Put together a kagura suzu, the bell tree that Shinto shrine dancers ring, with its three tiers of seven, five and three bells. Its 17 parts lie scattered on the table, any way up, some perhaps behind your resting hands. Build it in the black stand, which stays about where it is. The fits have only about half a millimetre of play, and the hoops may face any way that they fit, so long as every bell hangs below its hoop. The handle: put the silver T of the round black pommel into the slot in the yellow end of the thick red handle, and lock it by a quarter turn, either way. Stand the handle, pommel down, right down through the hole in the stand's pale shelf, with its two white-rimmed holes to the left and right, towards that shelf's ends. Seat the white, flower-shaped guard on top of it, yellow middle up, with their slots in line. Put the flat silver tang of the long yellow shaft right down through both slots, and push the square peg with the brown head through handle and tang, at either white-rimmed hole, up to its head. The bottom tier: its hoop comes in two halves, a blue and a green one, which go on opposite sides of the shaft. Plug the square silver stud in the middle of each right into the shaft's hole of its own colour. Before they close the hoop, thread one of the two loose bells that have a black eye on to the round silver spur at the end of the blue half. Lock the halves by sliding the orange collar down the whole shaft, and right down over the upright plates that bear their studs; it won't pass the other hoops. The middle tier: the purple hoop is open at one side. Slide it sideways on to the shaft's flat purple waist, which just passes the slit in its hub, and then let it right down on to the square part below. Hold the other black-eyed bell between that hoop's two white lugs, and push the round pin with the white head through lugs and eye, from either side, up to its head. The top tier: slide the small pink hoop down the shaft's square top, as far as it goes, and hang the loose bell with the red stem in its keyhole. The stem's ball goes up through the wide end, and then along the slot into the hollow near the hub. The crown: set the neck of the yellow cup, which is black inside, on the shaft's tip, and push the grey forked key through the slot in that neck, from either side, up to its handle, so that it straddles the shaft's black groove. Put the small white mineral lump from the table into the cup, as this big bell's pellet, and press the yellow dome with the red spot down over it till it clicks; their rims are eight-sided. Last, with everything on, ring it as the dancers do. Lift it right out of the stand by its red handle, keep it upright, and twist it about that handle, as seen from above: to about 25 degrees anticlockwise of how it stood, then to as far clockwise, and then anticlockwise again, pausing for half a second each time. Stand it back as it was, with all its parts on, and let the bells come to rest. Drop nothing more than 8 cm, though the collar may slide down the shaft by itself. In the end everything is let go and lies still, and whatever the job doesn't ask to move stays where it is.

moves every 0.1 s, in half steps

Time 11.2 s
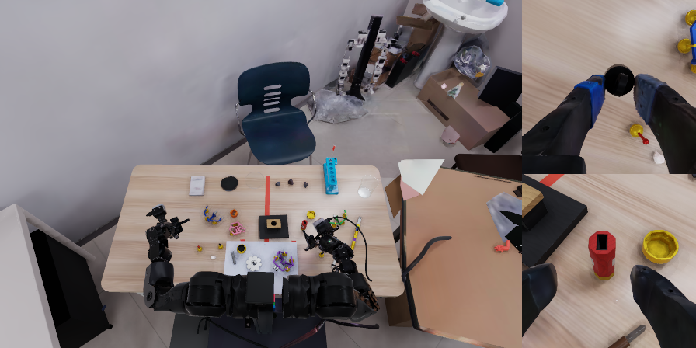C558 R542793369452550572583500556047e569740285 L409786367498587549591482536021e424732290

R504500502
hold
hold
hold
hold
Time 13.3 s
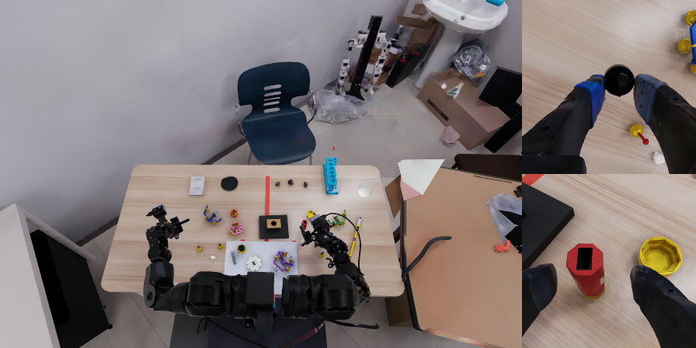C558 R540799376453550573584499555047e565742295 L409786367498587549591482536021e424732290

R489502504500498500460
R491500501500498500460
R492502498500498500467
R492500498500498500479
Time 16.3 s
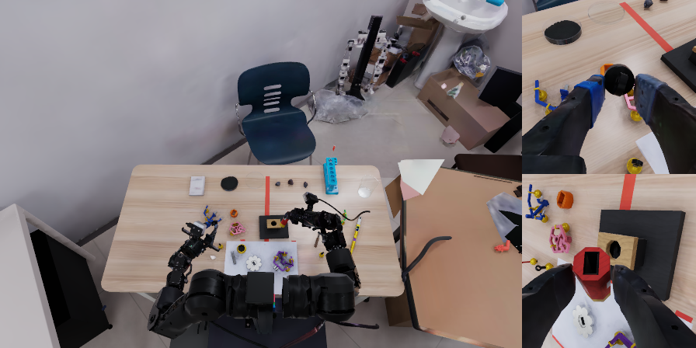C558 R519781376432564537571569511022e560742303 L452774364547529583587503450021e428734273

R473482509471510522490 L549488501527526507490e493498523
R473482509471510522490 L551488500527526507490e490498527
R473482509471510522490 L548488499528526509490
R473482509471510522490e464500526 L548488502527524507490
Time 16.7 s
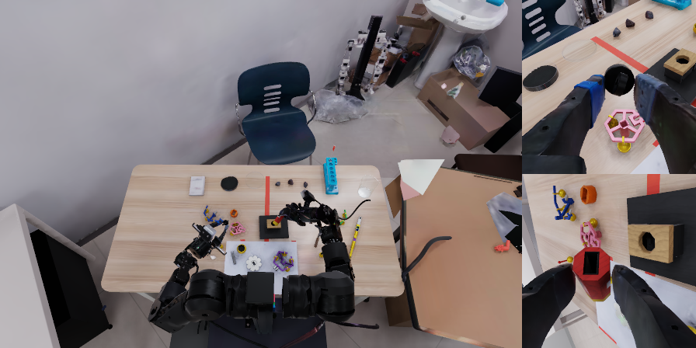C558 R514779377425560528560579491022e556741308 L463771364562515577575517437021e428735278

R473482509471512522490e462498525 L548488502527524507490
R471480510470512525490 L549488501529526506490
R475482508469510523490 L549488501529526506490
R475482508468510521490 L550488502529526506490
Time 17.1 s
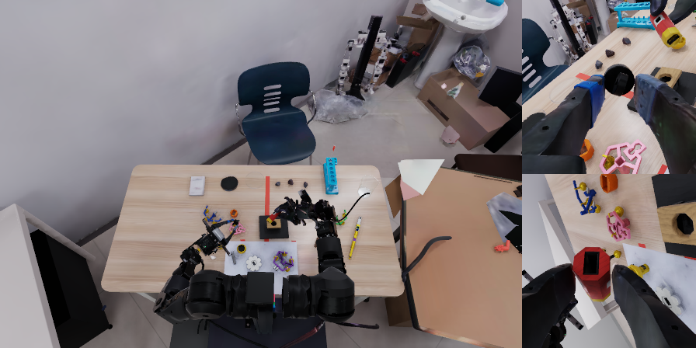C558 R509776378418554521546583469022e550740312 L473768363575502566561534429021e429737284

R473482509469510523490 L550488502529526506490
R472484508469510523490 L550490505527524507490
R476486507472510519490 L545492505525520506490
R483488506482506513490 L531494505516514504490
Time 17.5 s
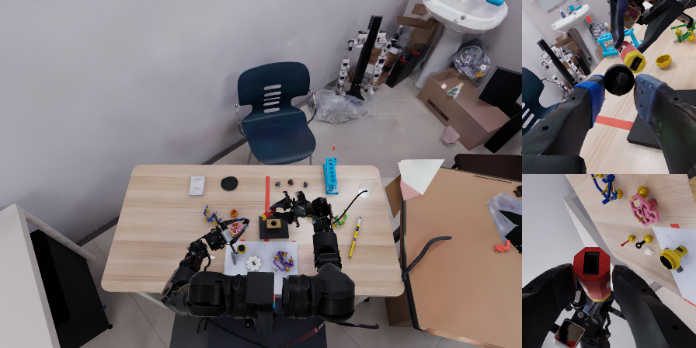C558 R504774378413546516534581451022e547738316 L482766363584495553549547427021e432739290

R481486507480506514490e478492513 L515498505508506502490
R478486506475508517490e474490515 L507502508
R481486507481508516490 L504502507
R493494504492504507490 L508504509
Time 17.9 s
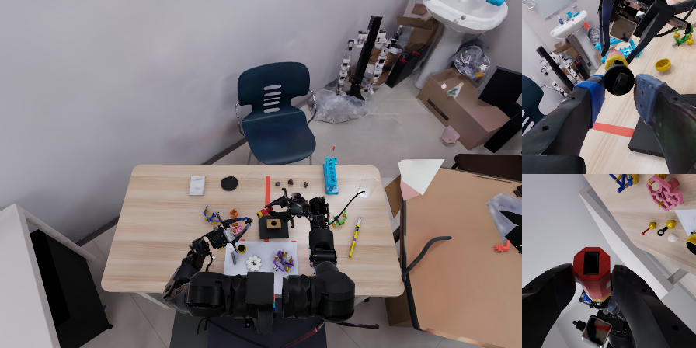C558 R500772379409539514524576440022e543737318 L484766364586493551547550427021e433739292

L509506511
L512506512
L508506514
L511506514
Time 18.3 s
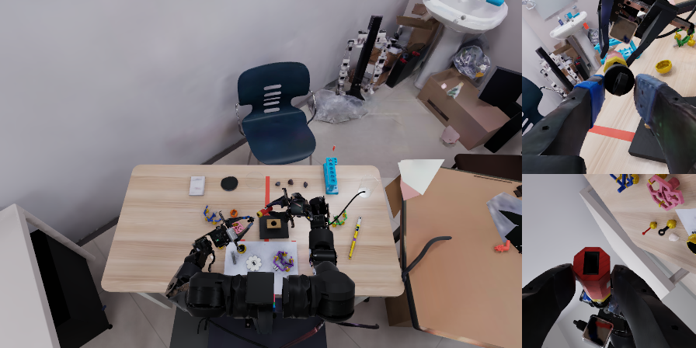C558 R500772379409539514523576439022e543737318 L486767365586493551547550427021e435740294

L511506514500500504490
L506504510
L500504507
L498504504
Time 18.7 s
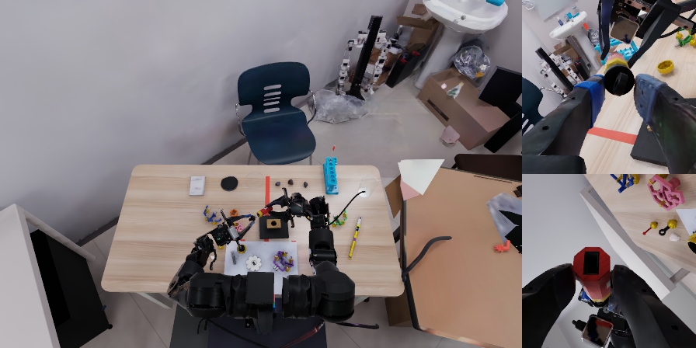C558 R500772379409539514523576439022e543737319 L487767366586493550547550427021e436740295

L499504503
hold
hold
hold
hold
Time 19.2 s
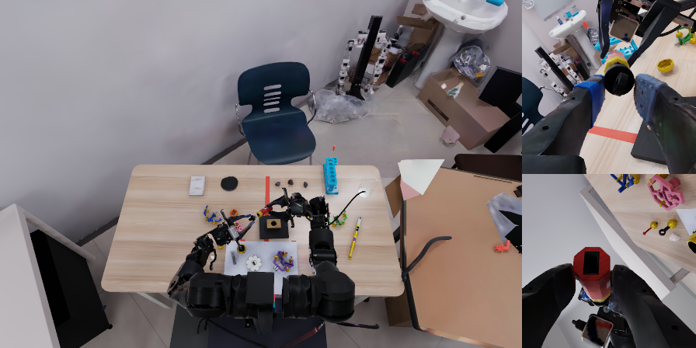C558 R500772379409539514523576439022e543737319 L487767367586494550546551427021e436740296

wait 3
L507500503
L510500505
L512498504498500501490
L507500503
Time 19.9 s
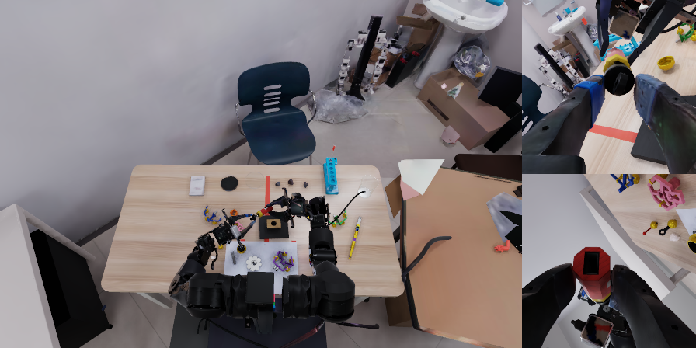C558 R500772379409539514523576439022e543737319 L489768368586496551546550427021e437741296

hold
hold
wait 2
L502496499
L500496500
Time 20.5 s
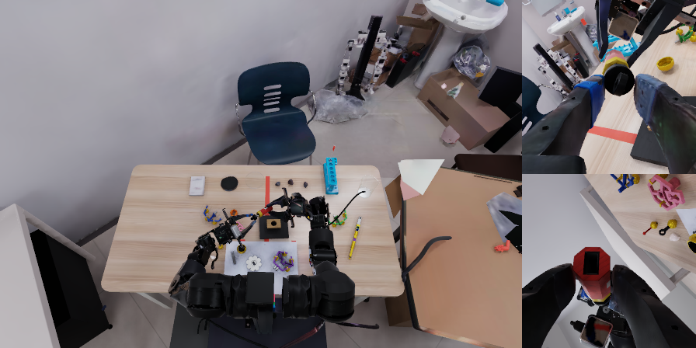C558 R500772379409539514523576439022e543737319 L489768368586496551546550427021e437741296

hold
hold
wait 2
L501498502
L502498503
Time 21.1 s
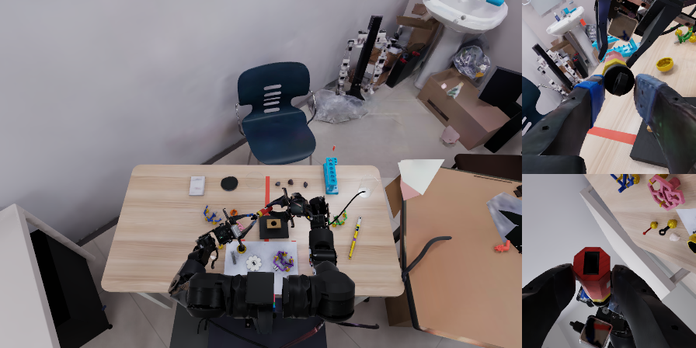C558 R500772379409539514523576439022e543737319 L489767368586496551545550426021e437741296

L502502503501500502490
L503506505
L504504507
L506504506
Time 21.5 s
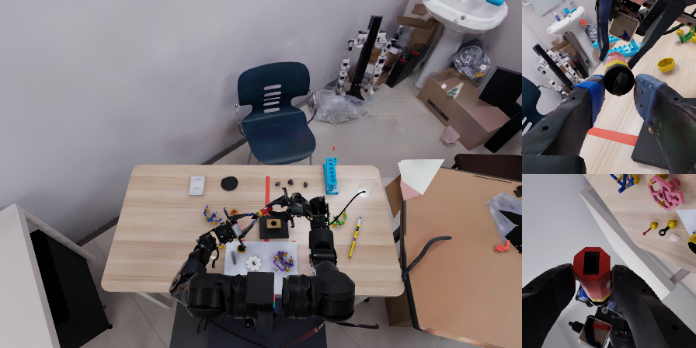C558 R500772379409539514523576439022e543737319 L490767369586496551546550427021e437741297

L503502505
hold
hold
hold
hold
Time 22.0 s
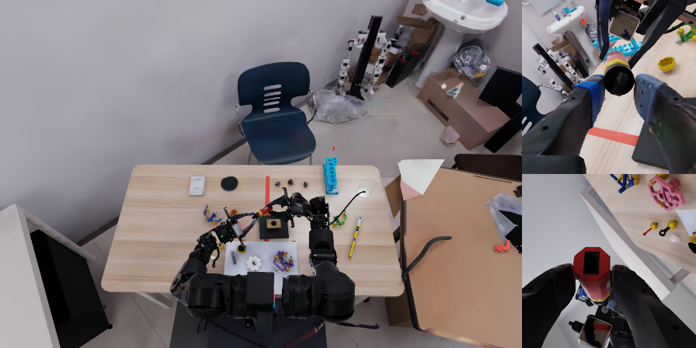C558 R500772379409539514523576439022e543737319 L490768369586496551546551427021e438741297

L504500502
L507500503
L508500505
L509502507502502499490
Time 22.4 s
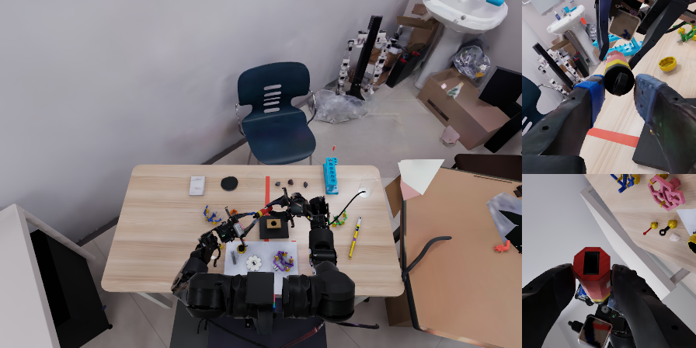C558 R500772379409539514523576439022e543737319 L491768370586496551545551427021e438741298

L509504507500502500490
L509504504499500503490
L508502502
L505502501
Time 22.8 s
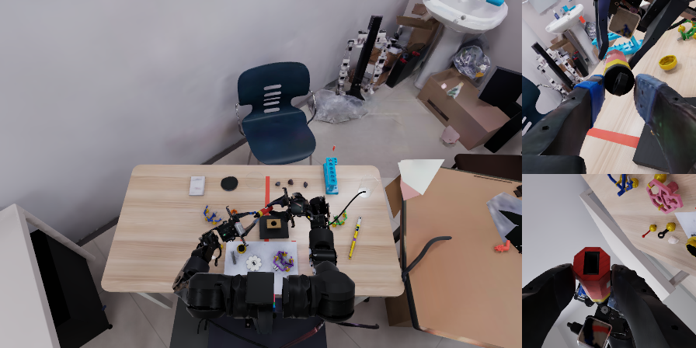C558 R501772380409540515523576439022e543737319 L492769371586497551545551427021e439741299

L504500500
L504500500
L504500500
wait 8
L499500498511506510490
L495500499524510521490
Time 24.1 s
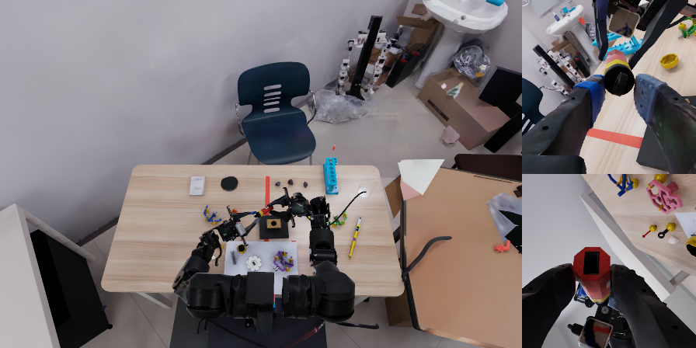C558 R501772380409540515523576439021e544737319 L492769371587498549541557429021e439741300

R497498499 L495500499532512525490
L495500499531512524490
L497498499529512525490
L497498499529512525490
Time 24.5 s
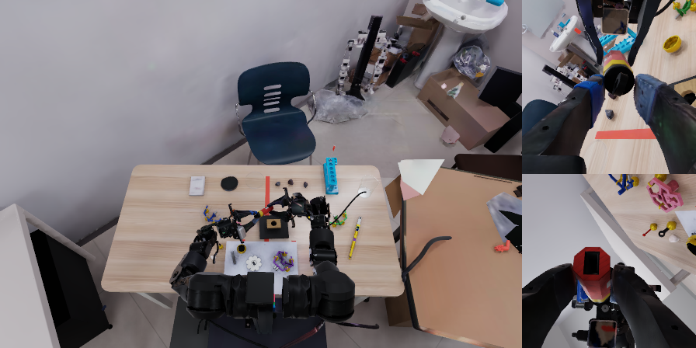C558 R501772379409539515523576439021e544737319 L492769371591504542524577440021e437739302

L496498500532510525490
L497500502532510525490
L497500502529510525490
L495500503529510525490
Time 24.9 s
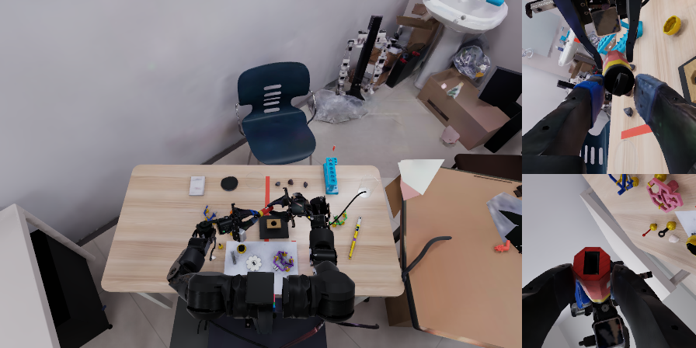C558 R501772379409539515523576439021e544737319 L492769371592512537506590457021e435737304

L496498500532510525490
L496498500532510525490
L496500500530510526490
L496500500530512526490
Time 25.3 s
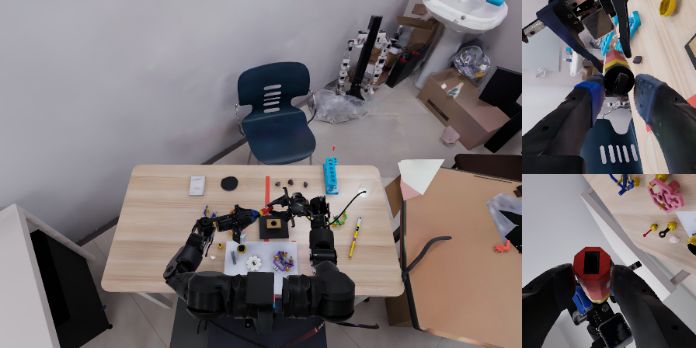C558 R501772380409539515523576439021e543737319 L492768372592520534487597478021e433735305

L496500500530512526490
L496500500529510525490
L496500500529510525490
L496500500529510525490
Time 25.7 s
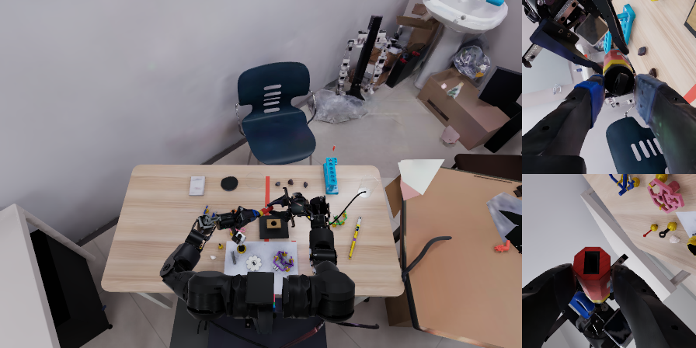C558 R501772380409539515523576439021e543737319 L492768372590529532469595500021e430733305

L496500500529510525490
L496498500529510525490
L496498500529510525490
L496498500529510525490
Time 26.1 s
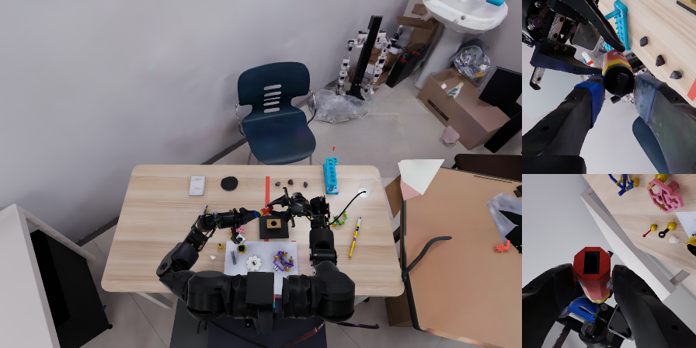C558 R501772380409539515523576439021e543737319 L491768372586538533454586522021e428731306

L496498500518506515490
L496500500505502504490
L496500500
L496500500
L496500500
L496500500
L496500500
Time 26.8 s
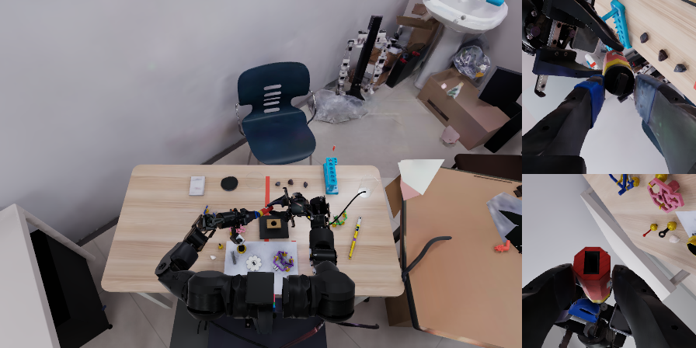C558 R501772380409539515523576439021e543737319 L491768372586540533451583528021e428730305

L496500500
hold
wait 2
L500500500500500500523
L500502500500500500523
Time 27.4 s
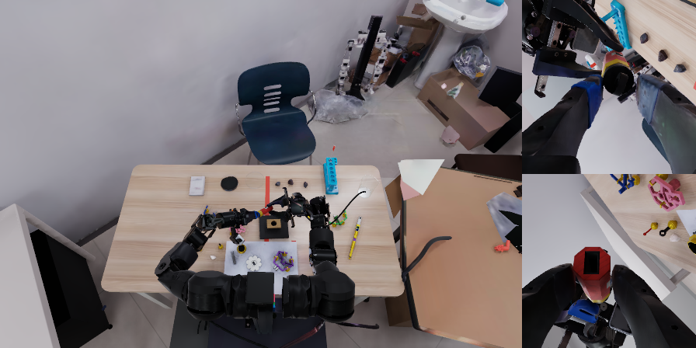C558 R500771379408537513522576439021e543737319 L491767372586540533451583528031e428730306

L500500500500500500519
R514512508500506493490
R514510508501506495490
R510508505
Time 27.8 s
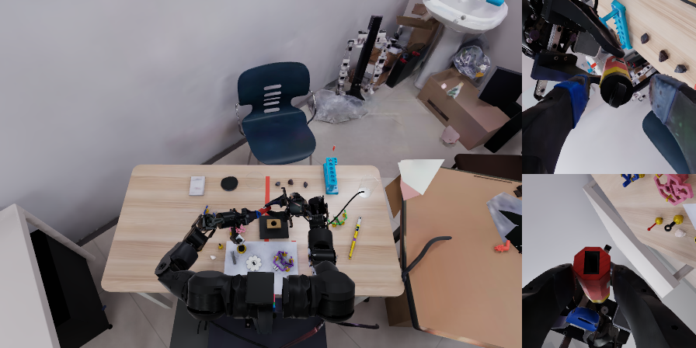C558 R499771379408537513521576439021e543737319 L492767372586540533451583528042e428730306

R508504505
R507502503
R504502500
hold
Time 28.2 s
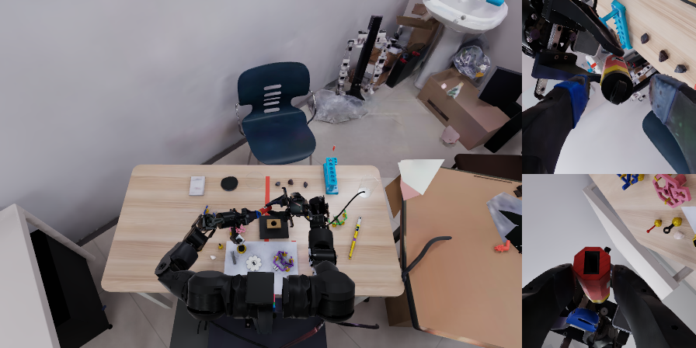C558 R499771379408537514522576439021e543737319 L492767372586540533451583528042e427730305

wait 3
L484494493
L471486487
R503504501509500488490 L463482485
R504508500518500475490 L467484480
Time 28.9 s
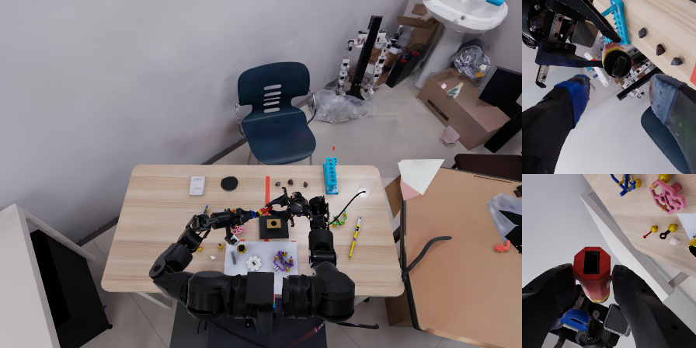C558 R500771380411542517525578442021e543738317 L486765370585540534451583527042e424728303

R503506498524498469490 L468484482
R501504495525498471490 L469484484
R500502496523498472490 L479494489498502501538
R501504495523500472490 L488504491498502501538
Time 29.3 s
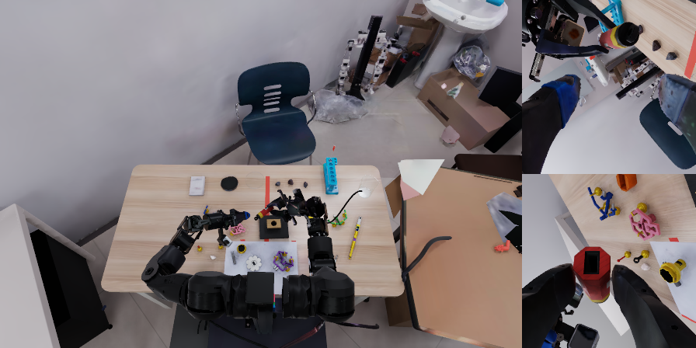C558 R502772380421556525542579455021e543742312 L481763368585540533450582528065e421725301

R502504496525500471490 L488522488492504502524
R504504495525498471490e517512474 L485538483484506505506
R504502495523498472490e519508477 L475556482477506509500
R504504495523498472490 L475564482476506510500
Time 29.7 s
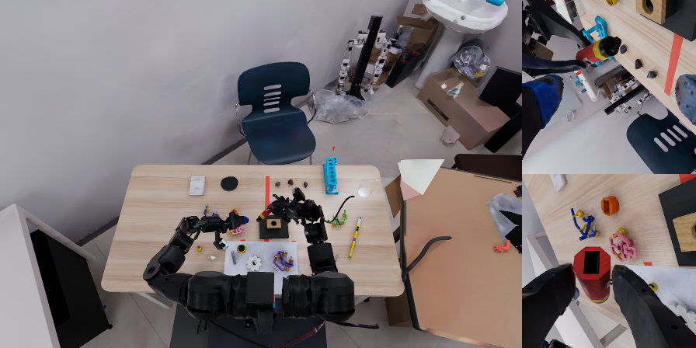C558 R503772380434566536558575469021e545744307 L477771365584548525447583520080e422725302

R499502494515498482490 L480544491485502507500
R499504494513498483490 L481546488485504507500
R503504498516500481490 L479552485482508509500
R501502497513500483490 L480550486482506509500
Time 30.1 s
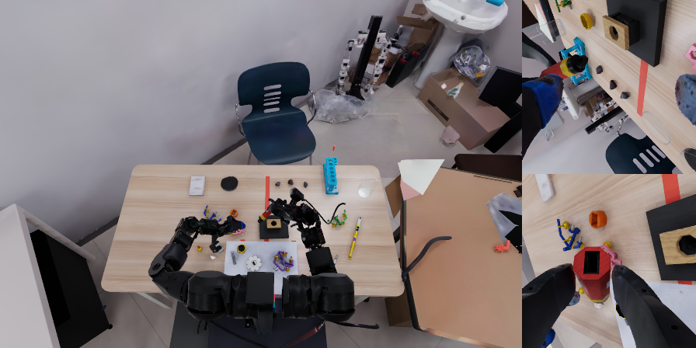C558 R504773379443570543568570477021e546745304 L473780362583554516444582511080e424727304

R501504497515500479490 L488524496491502505500
R503502498521498473490 L497508499
R501504495525498471490
R501504495525498471490
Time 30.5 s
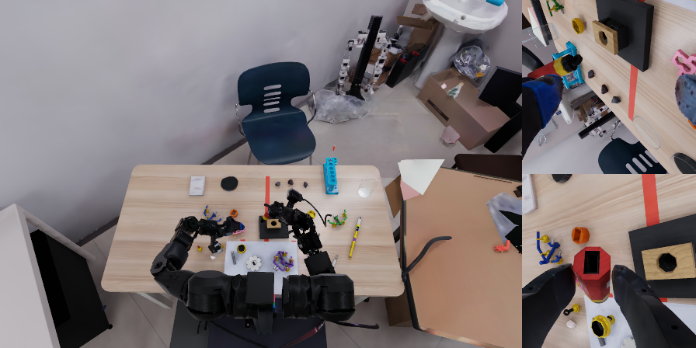C558 R505773380457572555580558487021e547746300 L472782362582556515443582510080e425728305

R500506493523498472490
R500504493523498472490
R500504493523500472490
R500504496523498472490
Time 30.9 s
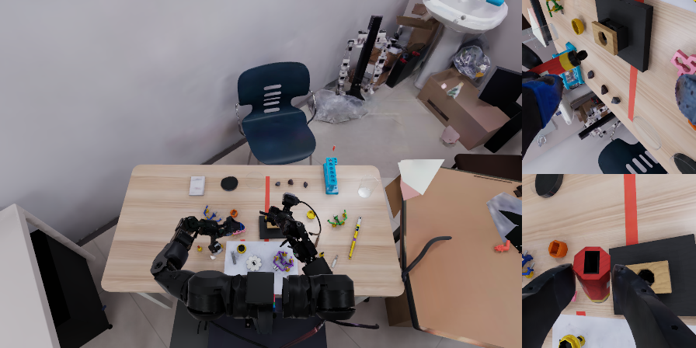C558 R506774379472568567591542495021e547747297 L472783362582556514443581510080e425728305

R501508495522498471490
R503510493522500471490
R500510493521498473490
R499508494521498473490e481506476 Le496492505
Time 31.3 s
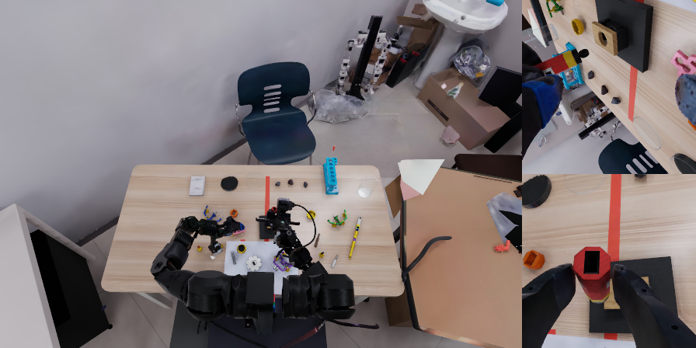C558 R507774379486560579598522501021e547748294 L473783361582556513443581510080e425728306

R501508495522500471490e476508475 Le496492505
R492514491520500474490
R494516494517498478490 L496498505
R493518492511498484490
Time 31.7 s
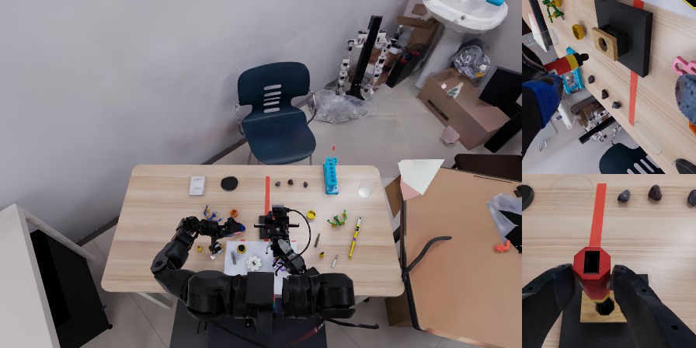C558 R508775378495549587600504503021e544749290 L473783361582556512443581510080e425727306

R497520495505500492490
R496520498e477502486
R496520498e476502487
R499520498
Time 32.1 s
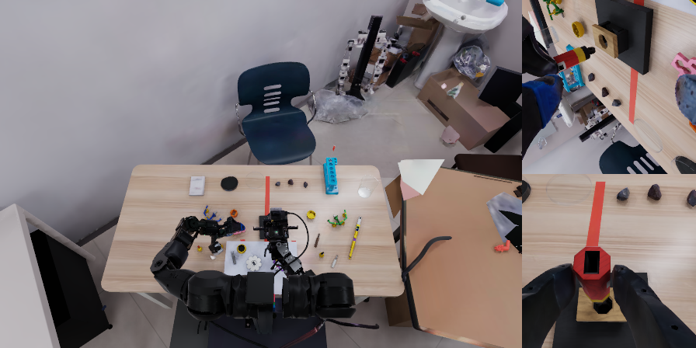C558 R507778378496547588600501504021e542749288 L473783361582556513443581510080e425727306

R499520498
R497516499
R496510500
R496504500
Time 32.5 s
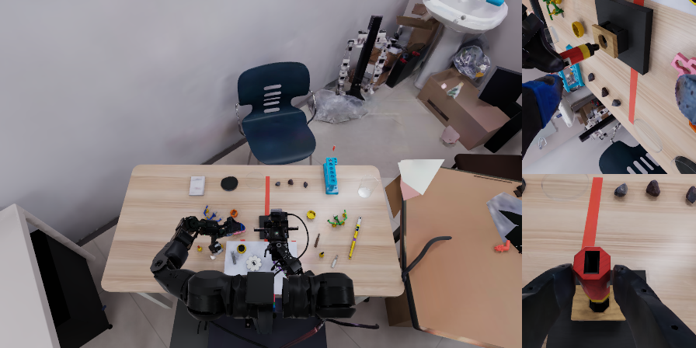C558 R508780378497547588600500504021e541749288 L473783361582556513443581510080e425727306

R496502500
R496500500
R496500500
R496502500
hold
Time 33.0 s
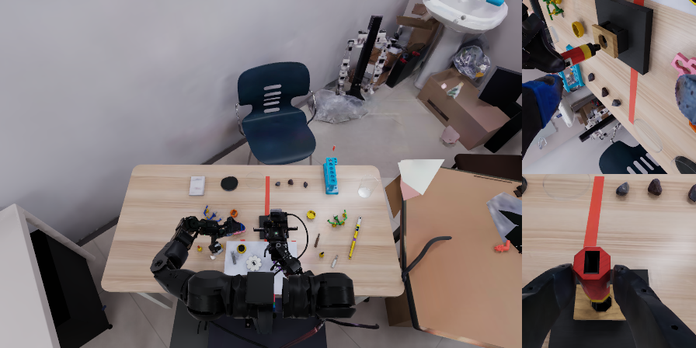C558 R507781378497548588600501504021e541749288 L473783361582556513443581510080e425727306

hold
hold
hold
R500504500
R501508502499502498490
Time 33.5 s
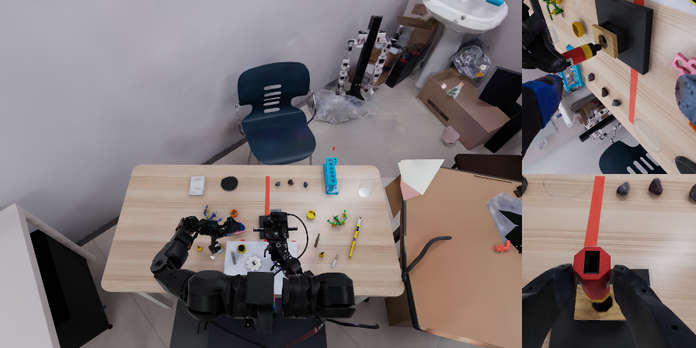C558 R507781378496548588600501504021e541749288 L473783361582556513443581510080e425727306

R500514500
R500514500
R502516499498500497490
R503516498
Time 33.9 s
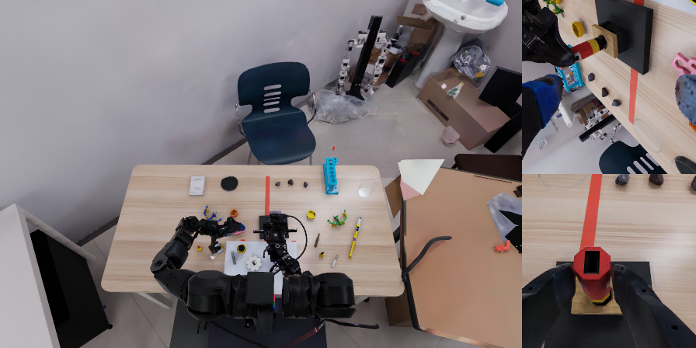C558 R507785377498549587600499503021e540749288 L473783361582556513443581510080e425727306

R501508502
hold
hold
hold
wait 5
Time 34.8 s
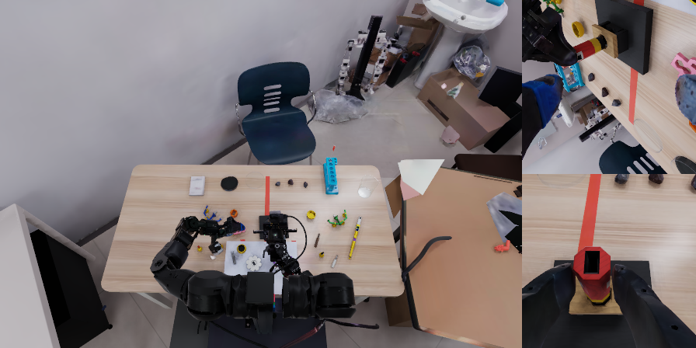C558 R507785377498549587600499503021e539749288 L473783361582556513443581510080e425727306

R503502498
R504506495499500498490
R504508495
R502510496
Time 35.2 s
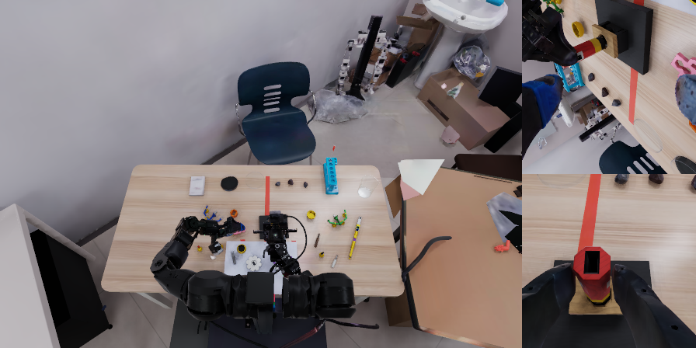C558 R507786377498549587600499503021e539749288 L473783361582556513443581510080e425727306

R500510500
R500510500
R499506503
hold
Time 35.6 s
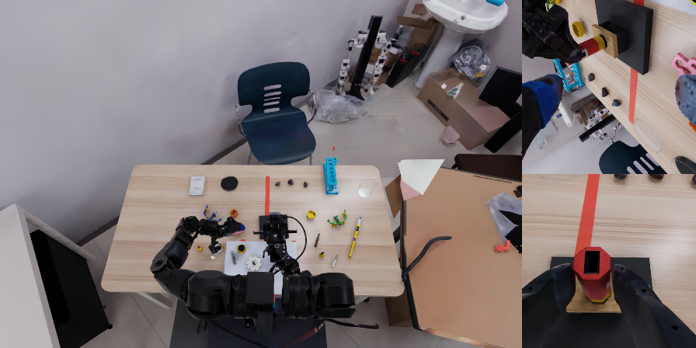C558 R507787377498550587600498503021e539749289 L473783361582556513443581510080e425727306

hold
hold
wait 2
R500504500
R500508500
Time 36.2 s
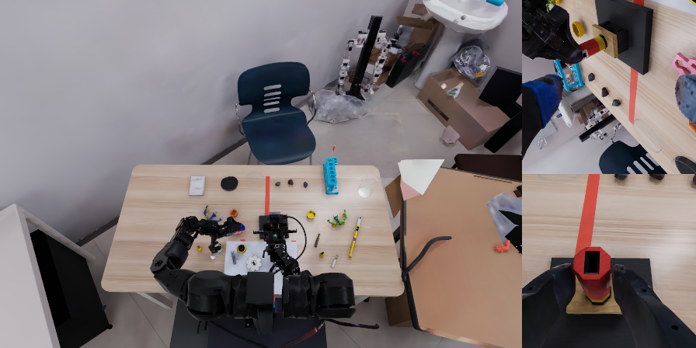C558 R507788377498550587600498503021e539749289 L473783361582556513443581510080e425727306

R500512500
R501512502
R500508500
R502506499
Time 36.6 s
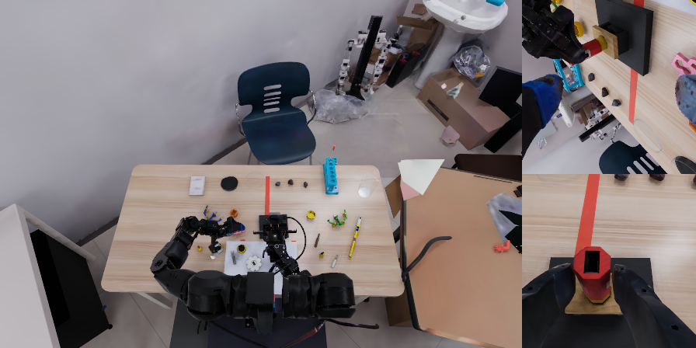C558 R507788378498548588600498503022e538749289 L473783361582556513443581510080e425727306

R502506499
R501506497
R501506497
R501506497
R502506499
R502506499
R501506497
R501504497
R501506497
R501506497
R501504497
R501506495
R500508493500500500490
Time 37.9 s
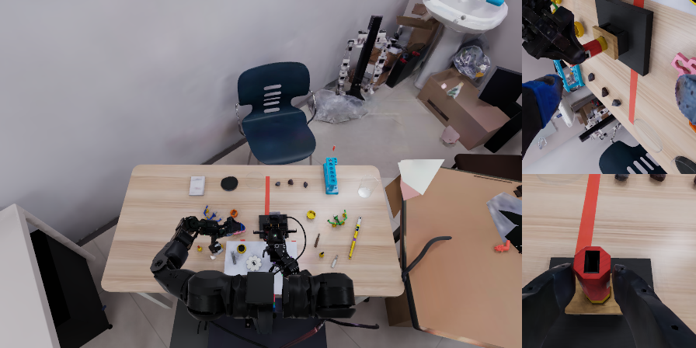C558 R507788378498548588600498503022e538749289 L473783361582556513443581510080e425727306

R500508493
R501504495
R501502497
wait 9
R501502497
R500504496
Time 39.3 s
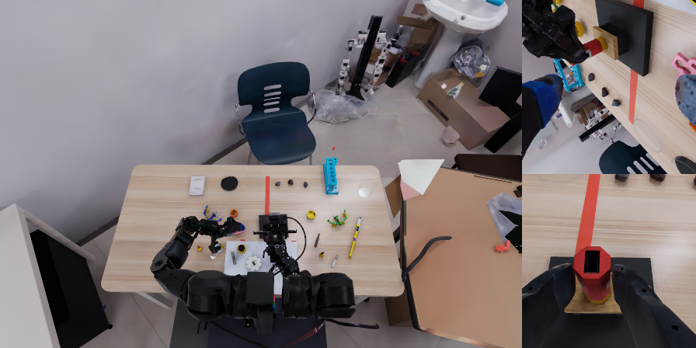C558 R507789378498548588600498503022e538749289 L473783361582556513443581510080e425727306

R500502500502506499490
R500498504502510499490
R498498504500498500490
R497500502498482501490
